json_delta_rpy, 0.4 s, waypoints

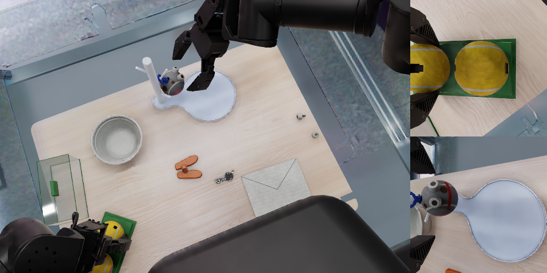R 508 -76 139, -2 53 -85, -100 -3 0, 92. L 197 259 32, 9 -7 -99, 63 78 0, 70. Camera 146 8 904, 23 -10 -97, -38 -92 0

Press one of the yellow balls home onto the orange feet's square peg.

{"right": {"position": {"x": 15.4, "y": 9.2, "z": -4.4}, "rotation": {"roll": -2.4, "pitch": 0.9, "yaw": 7.8}, "grip": 0.85}, "left": {"grip": 0.62}}
